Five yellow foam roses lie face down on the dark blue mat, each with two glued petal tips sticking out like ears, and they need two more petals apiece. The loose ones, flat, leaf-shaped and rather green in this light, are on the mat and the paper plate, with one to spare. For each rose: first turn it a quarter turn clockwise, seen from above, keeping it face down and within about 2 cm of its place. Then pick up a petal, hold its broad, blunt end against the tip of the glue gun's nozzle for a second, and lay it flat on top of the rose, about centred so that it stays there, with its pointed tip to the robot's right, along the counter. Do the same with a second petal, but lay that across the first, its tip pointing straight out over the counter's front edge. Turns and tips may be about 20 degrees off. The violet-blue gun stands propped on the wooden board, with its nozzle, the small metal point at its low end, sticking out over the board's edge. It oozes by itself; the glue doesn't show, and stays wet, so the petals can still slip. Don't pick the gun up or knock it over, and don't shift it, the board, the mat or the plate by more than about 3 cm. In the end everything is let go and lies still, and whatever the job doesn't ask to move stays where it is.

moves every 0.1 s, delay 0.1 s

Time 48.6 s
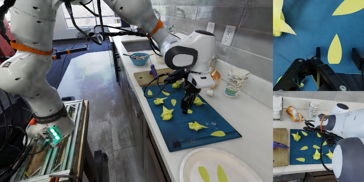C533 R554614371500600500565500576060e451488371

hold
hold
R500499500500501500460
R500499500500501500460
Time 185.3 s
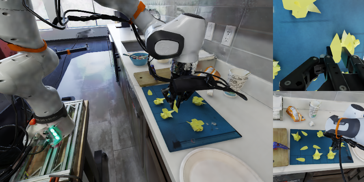C533 R535600363498600503401499487024e432475361

R496496543496499498490
R496496543496499498490
R497495543497499498490
R497495543497500498490
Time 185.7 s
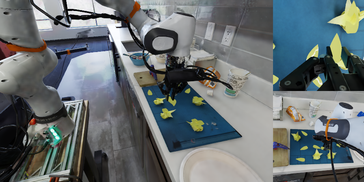C533 R533600378498600503401498485024e431475364

R498495542497500497490
R498496543497500497490
R498496543497499497490
R498496543497499497490
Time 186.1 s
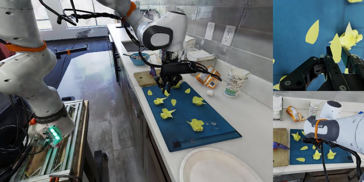C533 R530599392498600503401498484024e431474367

R499497544497499498490
R500497544497500498490
R501498545498500498490
R503501545498500498490
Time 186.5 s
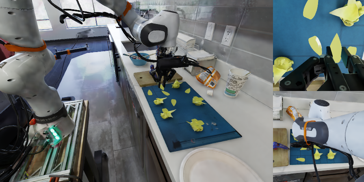C533 R527599406498600502402498482024e430474370

R505504546498499498490
R507514541498499498490
R509520535498500498490
R511520524
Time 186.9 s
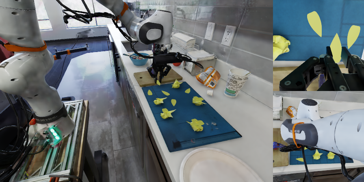C533 R524600418498600502402499480024e431475373

R513522516
R514520510
R514519508498501498490
R514514507498501498490
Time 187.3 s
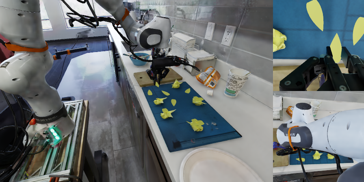C533 R523606422498600502402498480024e435478374

R513512509498501497490
R513509510498501497490
R512508511498501497490
R511508510
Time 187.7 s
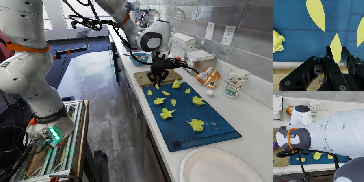C533 R523610424498600501402498480024e438479375

R511506511
R511504512
R512502510
R513502508
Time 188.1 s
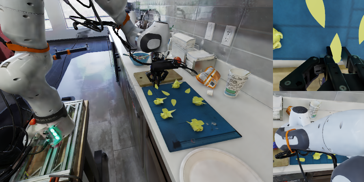C533 R523611426498600501402498480024e438480376

R513501506
R513502505
R512502504
R512502504
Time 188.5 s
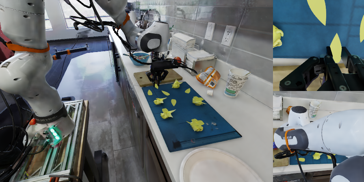C533 R523611426498600501402498480024e439480376

R510502504
R508502503
R505501501
R502500499
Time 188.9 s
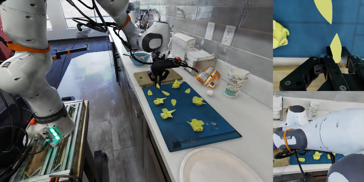C533 R526611428500600500402500481024e440481377

hold
R499499499
R499499499
R498499500
R498499499
R498499499
R499499499
R499499499
R499499499
R499499499
R499499499
R499499499
R499499499
R499499499
R499499499
R499497499
R500495500
R501493500501499499490
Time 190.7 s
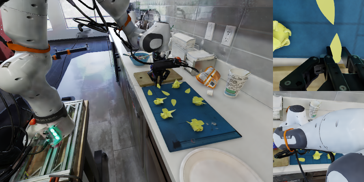C533 R527611428500600500402500481024e440481377

R501492500
R501493500
R501494500501499499490
R500496499
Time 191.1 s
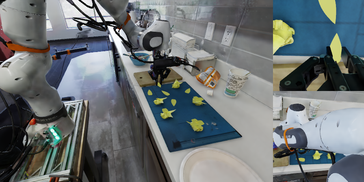C533 R528609428502600500402502481024e440481377

R499498499
R499499499
hold
hold
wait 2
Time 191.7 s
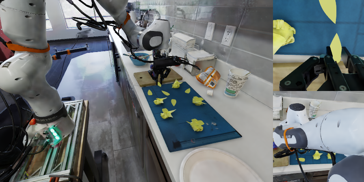C533 R528609428502600500402502481024e439480377

hold
hold
hold
R499500502
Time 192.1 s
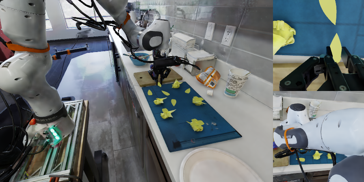C533 R528609427502600500402502480024e439480377

R498500502
R498500502
R499500502
R499500502
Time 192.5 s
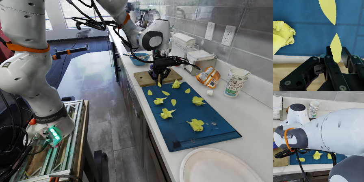C533 R528609427502600500402502480024e439480377

R499500502
hold
hold
hold
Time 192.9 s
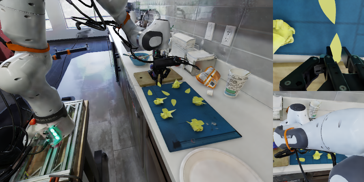C533 R527609428502600501402502480024e439480377

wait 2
R502502500
R503504501499500501490
R503506497
R503508493
R505506489
R506505485
R507495486
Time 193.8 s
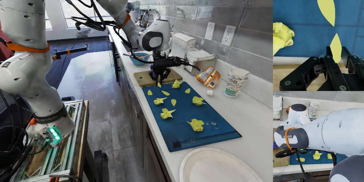C533 R528609426502600501402502480024e439480376

R505486488499500502490
R503476487499505502490
R501467485499509502490
R499470476499516502490
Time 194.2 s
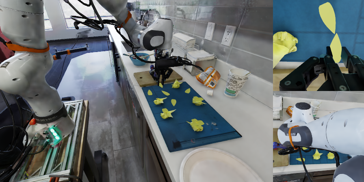C533 R529606422502600502402502482024e438479375

R498476468499522502490
R496486460498526502490
R494494456498528503490
R493498456498529503490
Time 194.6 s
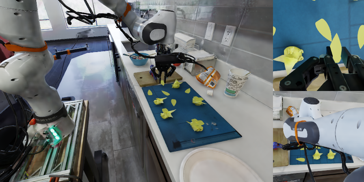C533 R530599414502600502400502501024e433476372

R492499457498529503490
R493499458498529502490
R493499458499529502490
R494498458499529501490
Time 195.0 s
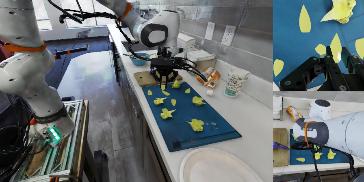C533 R529599401501600501404500529024e430474369

R495498458499529501490
R495498459499530500490
R496499460499530500490
R496499460499529500490
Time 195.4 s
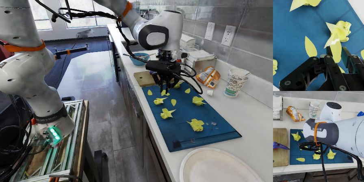C533 R528598388500600501416500554024e427473367

R497499460499529500490
R498499460499529500490
R498500460499529500490
R498501462500529500490
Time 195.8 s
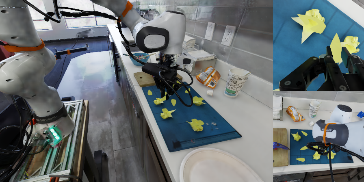C533 R527598375500600501434500575024e426472365

R498503466500528500490
R499503476499521500490
R499505482499520500490
R500506486499520500490
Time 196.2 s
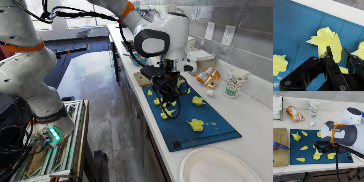C533 R527599365500600501454499589024e425472363

R500507487499519500490
R500509490499517500490
R501511493499514500490
R502512496499513501490
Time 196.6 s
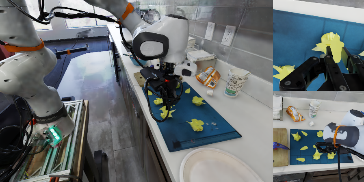C533 R526600362501600501470500595024e425472362

R503512498499511501490
R504513498499508501490
R504514499499505501490
R504512499499503501490
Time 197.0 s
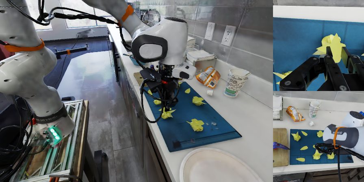C533 R526602361501600501477500597024e426472362

R504510499
R505508499
R505506499
R505506499
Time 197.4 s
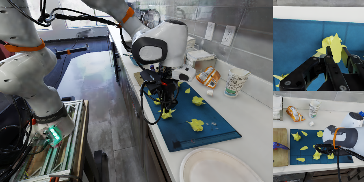C533 R525603361501600501478499598024e427472362

R505505499
R505504499
R505502500
R504500500
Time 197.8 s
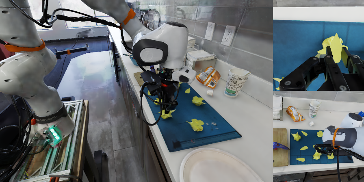C533 R526605361500600500480500598024e428473362

R502499499
hold
R498499498
R498499499
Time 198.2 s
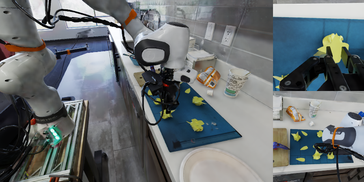C533 R527605361500600500480500598024e429473362

R498499499
R498499499
R498499499
R498499499
R498499500
R498499500
R498499500
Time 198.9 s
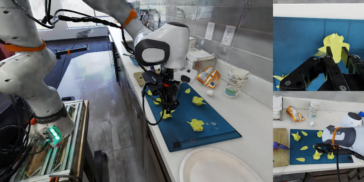C533 R527605361500600500480500598024e429473362

R498499500
R498499500
R498499500
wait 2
R499499500500500500540
R499499500500500500540
R499499500500500500540
R499499500500500500535
